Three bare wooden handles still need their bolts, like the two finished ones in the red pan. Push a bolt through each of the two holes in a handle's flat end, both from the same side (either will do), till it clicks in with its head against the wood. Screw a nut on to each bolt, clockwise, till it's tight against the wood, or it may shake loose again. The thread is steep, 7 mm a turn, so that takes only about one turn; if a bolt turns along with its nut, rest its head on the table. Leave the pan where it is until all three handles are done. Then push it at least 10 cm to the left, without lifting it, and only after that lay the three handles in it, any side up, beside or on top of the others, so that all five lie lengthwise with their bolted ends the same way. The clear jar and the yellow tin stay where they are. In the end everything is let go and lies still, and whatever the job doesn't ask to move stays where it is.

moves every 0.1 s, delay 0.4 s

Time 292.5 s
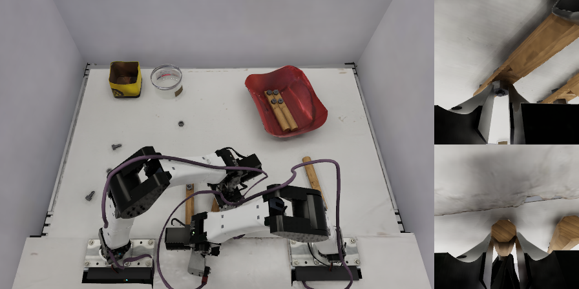C561 R494744314507596528402501521027 L501742338500600500407500464019

R501502496 L498501503
R501502496 L498500503
R501502496 L498500503
R501502496 L498501503500500500520
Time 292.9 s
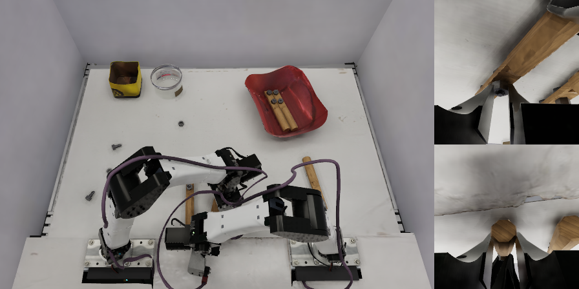C561 R494744314507596528402501521027 L500742338499600499405499468019

R501502495 L498501503500500500520
R501502495 L498500503500500500518
R501502495 L500499503
R501502496
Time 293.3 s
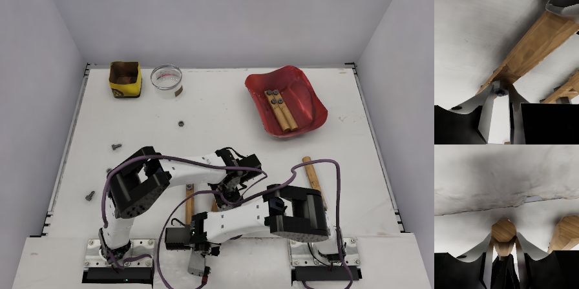C561 R494744314507596528402501521027 L500742338499600499405499468019

R501502496
R501502496
R501502496 L500484500
R501502496 L500468500
